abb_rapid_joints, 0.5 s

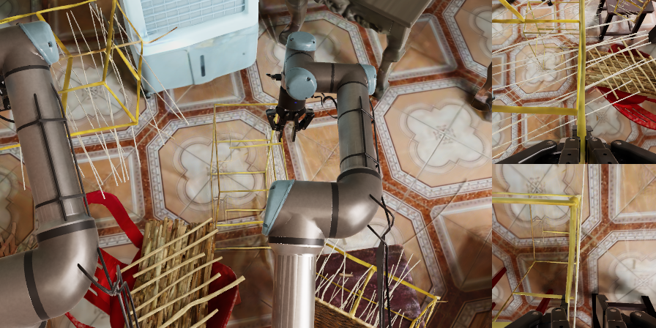R joints 83 -22 32 -79 -87 170, 792 -159 428, -35 10 -93, 2 -99 -12, 34. L joints 103 -56 34 -66 -104 -77, 657 434 853, 0 -25 -97, -100 -1 0, 7. Camera -104 19 1936, 47 -3 -88, -7 -100 0
T_ROB_R: MoveAbsJ [82.7,-21.6,31.7,-79.0,-86.5,169.8], vmax, fine, tool0;
T_ROB_R: g_MoveTo 34.2;
T_ROB_L: MoveAbsJ [102.8,-55.8,34.4,-65.7,-103.7,-76.9], vmax, fine, tool0;
T_ROB_L: g_MoveTo 6.9;

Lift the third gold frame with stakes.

T_ROB_R: MoveAbsJ [82.7,-21.5,31.3,-78.7,-86.5,169.8], vmax, fine, tool0;
T_ROB_R: g_MoveTo 33.6;
T_ROB_L: g_MoveTo 0.0;
